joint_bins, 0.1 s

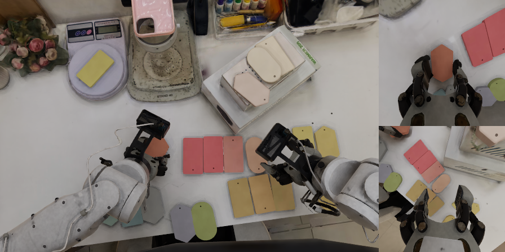R joints -80 -3 51 -138 -31 6 35, 282 -187 114, 38 45 -81, 76 -65 0, 68. L joints 71 -53 -34 -120 62 30 -65, 305 88 29, 39 -22 -89, -49 -87 0, 51. Camera 208 5 903, 18 -1 -98, -5 -100 0

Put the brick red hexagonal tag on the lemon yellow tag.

128 128 128 128 128 128 128 146 121 134 117 133 115 114 127 20
